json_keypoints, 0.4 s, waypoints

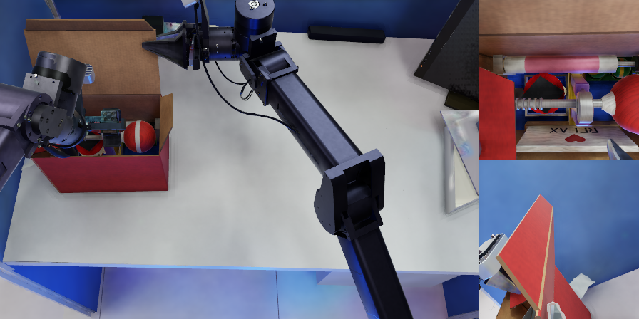R 514 116 245, -3 100 0, 85 3 -53, 11. L 383 233 173, 41 3 -91, 4 -100 -2, 87. Camera 6 4 868, 43 -5 -90, -1 -100 5
{"right": {"points": [517.7, -3.6, 245.9, 500.5, 115.9, 253.6, 526.7, 116.8, 237.3]}, "left": {"points": [333.1, 229.6, 282.7, 385.1, 180.0, 172.6, 380.4, 286.8, 174.3]}}

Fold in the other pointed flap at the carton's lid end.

{"right": {"points": [518.2, -3.4, 244.9, 500.9, 116.0, 252.3, 526.6, 116.9, 236.4]}, "left": {"points": [325.1, 191.3, 335.1, 378.0, 138.9, 226.7, 374.4, 246.5, 226.4]}}
